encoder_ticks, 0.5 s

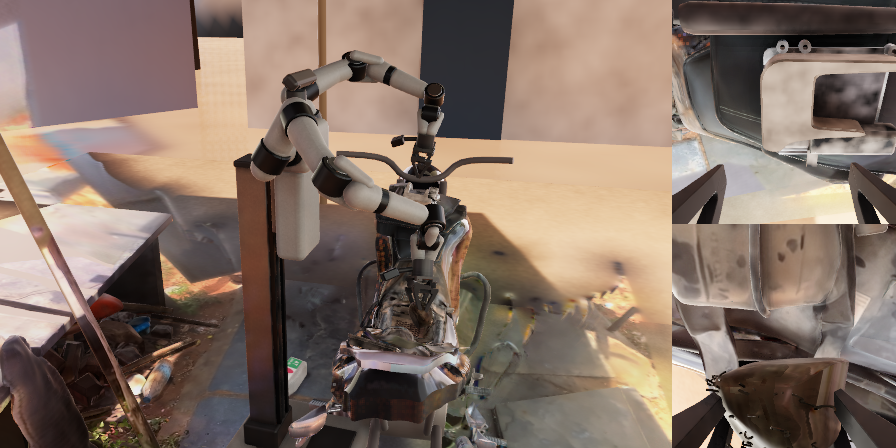R joints -57 39 -70 -82 -72 -69 -62, 459 -253 926, 6 -45 -89, -39 81 -43, 48. L joints -112 57 -108 -84 -19 -71 -53, 355 292 1157, -13 14 -98, -5 99 15, 71. Torso joints 720. Base. Camera 662 -1639 1674, -28 90 -34, 95 30 0
1399,2490,1255,1118,1228,1261,1344,48,777,2691,819,1091,1836,1235,1446,71,720,0,0,2048

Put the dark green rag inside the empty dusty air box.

1455,2551,1333,1073,1212,1272,1521,28,777,2691,819,1091,1836,1235,1446,72,720,0,0,2048
